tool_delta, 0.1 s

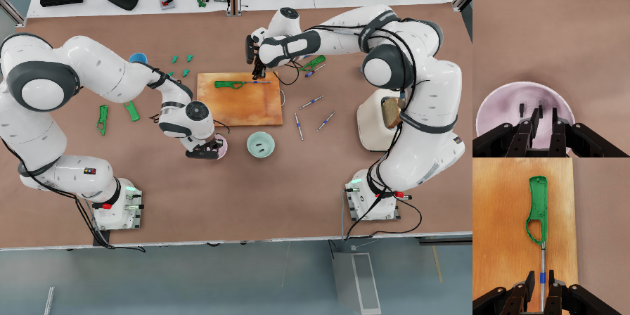R 76 1026 761, -29 96 -1, -4 0 100, 24. L -133 1067 412, -1 100 2, -100 -1 6, 22. Camera 1098, -1 94 33, 100 1 0

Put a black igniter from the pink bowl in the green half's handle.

R438448456500492482506 L501491506502502499501
